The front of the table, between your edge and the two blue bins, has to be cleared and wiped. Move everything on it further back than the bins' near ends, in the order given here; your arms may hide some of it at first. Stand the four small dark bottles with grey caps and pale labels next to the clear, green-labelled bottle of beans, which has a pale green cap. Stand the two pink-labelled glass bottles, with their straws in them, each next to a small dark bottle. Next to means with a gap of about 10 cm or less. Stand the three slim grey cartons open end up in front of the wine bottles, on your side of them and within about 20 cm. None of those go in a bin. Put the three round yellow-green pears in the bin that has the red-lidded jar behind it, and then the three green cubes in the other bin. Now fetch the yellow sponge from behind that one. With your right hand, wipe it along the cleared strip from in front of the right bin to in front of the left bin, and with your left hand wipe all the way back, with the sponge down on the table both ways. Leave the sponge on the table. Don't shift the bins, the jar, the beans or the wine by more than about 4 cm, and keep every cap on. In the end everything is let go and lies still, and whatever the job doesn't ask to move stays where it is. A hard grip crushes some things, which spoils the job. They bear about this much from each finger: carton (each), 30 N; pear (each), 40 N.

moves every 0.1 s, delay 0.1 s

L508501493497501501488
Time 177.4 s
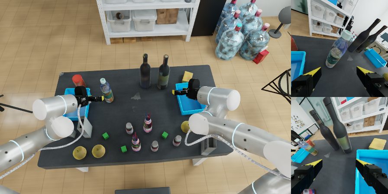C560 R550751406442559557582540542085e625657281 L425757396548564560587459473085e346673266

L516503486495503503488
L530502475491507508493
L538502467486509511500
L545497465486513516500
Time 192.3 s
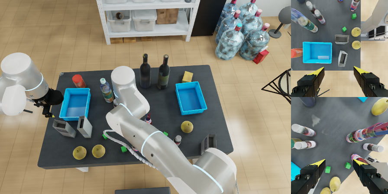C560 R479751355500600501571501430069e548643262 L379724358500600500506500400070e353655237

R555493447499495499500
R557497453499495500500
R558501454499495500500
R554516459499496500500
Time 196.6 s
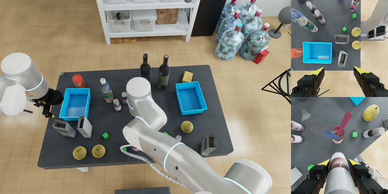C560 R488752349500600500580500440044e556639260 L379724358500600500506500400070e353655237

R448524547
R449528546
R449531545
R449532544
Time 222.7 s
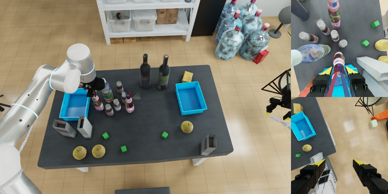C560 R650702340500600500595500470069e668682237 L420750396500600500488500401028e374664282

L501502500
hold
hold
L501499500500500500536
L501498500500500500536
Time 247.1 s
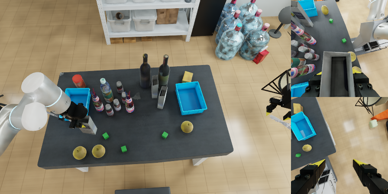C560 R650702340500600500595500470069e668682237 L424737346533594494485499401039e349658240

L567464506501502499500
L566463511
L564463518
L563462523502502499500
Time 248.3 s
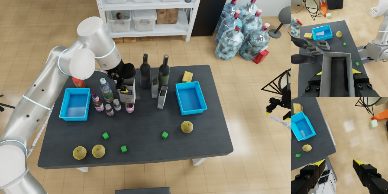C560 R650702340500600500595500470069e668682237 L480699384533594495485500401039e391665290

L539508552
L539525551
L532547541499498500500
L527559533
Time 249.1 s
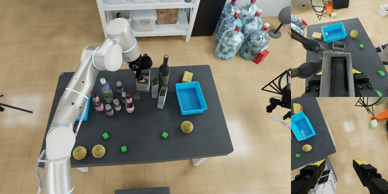C560 R650702340500600500595500470069e668682237 L498731412534594498488502401039e413686309

L503576499
L503576498498500501500
L502566496
L501557494
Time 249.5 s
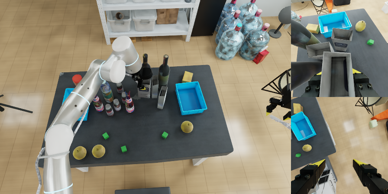C560 R650702340500600500595500470069e668682237 L499758414534594497488502401039e408693312

L501540496
L501530496
L501515498
L501506498
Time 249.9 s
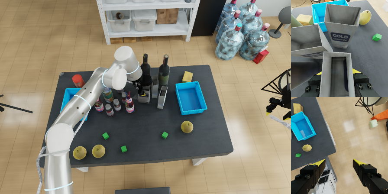C560 R650702340500600500595500470069e668682237 L498770413534594496488500401039e406698314

L502501499
L502500499
L502500499
L502500499
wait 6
L500500500500500500530
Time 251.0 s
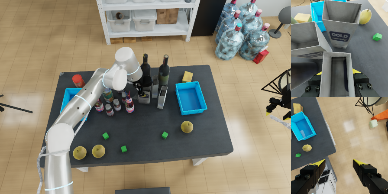C560 R650702340500600500595500470069e668682237 L499770413534594496488500401039e406698314

L500499500500500500530
L500489500500500500519
L500479500
L500458502
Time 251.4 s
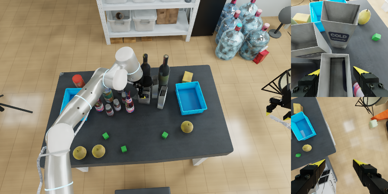C560 R650702340500600500595500470069e668682237 L499768412533594495487499401068e407696313

L499443504
L502438500502493500500
L505441494502488501500
L511461474501487503500
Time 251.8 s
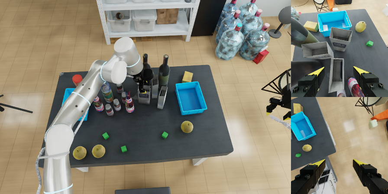C560 R650702340500600500595500470069e668682237 L500748410532595498497499400068e408688310

L516478461501485504500
L519500446500483506500
L521512440499480508500
L525521440498479508517
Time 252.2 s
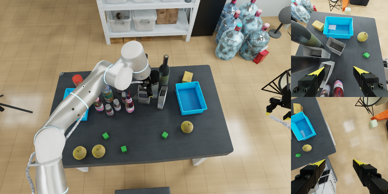C560 R650702340500600500595500470069e668682237 L509744394525596507529499404068e408677303

L531524445498478508517
L538526452497478508509
L545527458497477508500
L551527463496477507500
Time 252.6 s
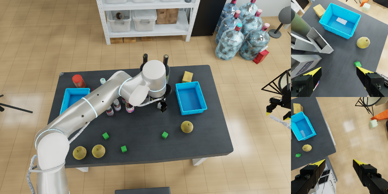C560 R650702340500600500595500470069e668682237 L524753375513599510563499423084e419672299

L555526468496477506500
L557526475496477505500
L559526479495479504500
L560525483495481504500
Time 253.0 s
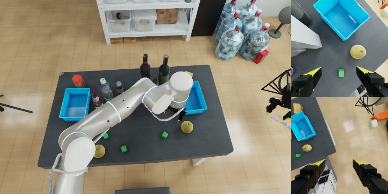C560 R650702340500600500595500470069e668682237 L546763364503600505587499450084e441678298

L560524486496482503500
L552520490498486501500
L541517492499490501500
L521509498499495500500
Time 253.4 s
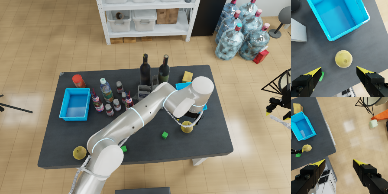C560 R650702340500600500595500470069e668682237 L566771360499600500595500470084e461689296

L509502501
L501498503
L500498503
hold
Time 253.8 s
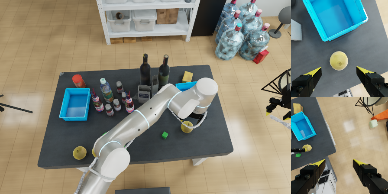C560 R650702340500600500595500470069e668682237 L568771360500600500596500471084e465693295

hold
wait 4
L500512500
L501524500
L499541498
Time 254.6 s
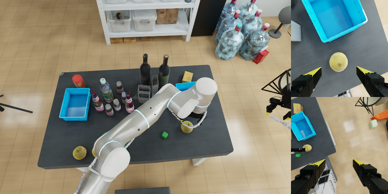C560 R650702340500600500595500470069e668682237 L569774361501600500596499471084e465695296

L498551498
L497544497
L497533497
L499516498500500501492
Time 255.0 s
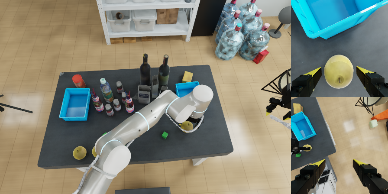C560 R650702340500600500595500470069e668682237 L569790360501600500596499471084e465700298

L499506499500500501492
L500501500500500500484
L500500501501500500484
L500500500501500500484
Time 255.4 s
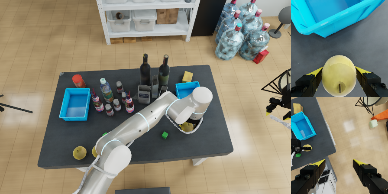C560 R650702340500600500595500470069e668682237 L568792360500600499596500471071e465701299

L500500500500500500484
L500499500500500500492
L500499500500500500492
L500500500500500500492
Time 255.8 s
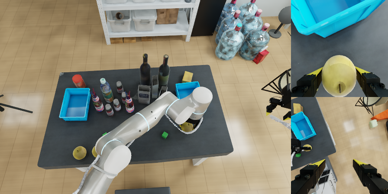C560 R650702340500600500595500470069e668682237 L568792360500600500596500471071e465700299

L497489500
L493479500
L473471500
L455467499
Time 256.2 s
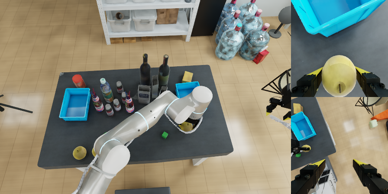C560 R650702340500600500595500470069e668682237 L565787359500600500595500470071e459694299

L437470498
L429475499
L425480497
L425482496500498501490
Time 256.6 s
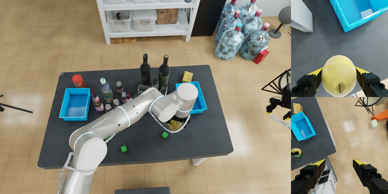C560 R650702340500600500595500470069e668682237 L541777357500600500596500470071e438678299

L425483496
L425483496
L425484498
L425484500
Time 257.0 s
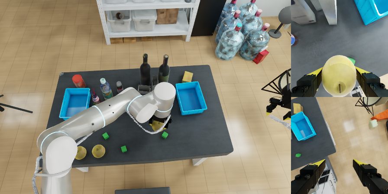C560 R650702340500600500595500470069e668682237 L513772354499600500596501471071e415666294

L426485503
L427485505
L427484508
L427484510500497499490
